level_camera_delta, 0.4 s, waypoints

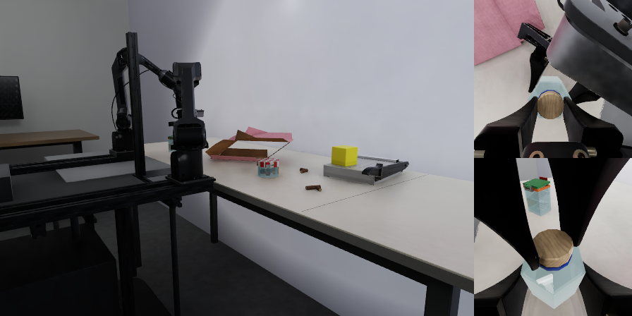R -225 236 1468, -25 41 88, 96 0 27, 58. L -226 180 1468, 12 99 -12, -70 -1 -71, 33. Camera 271, 0 18 98, 100 1 0

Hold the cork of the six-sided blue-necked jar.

R501507497499500500459 L502481500500500500467
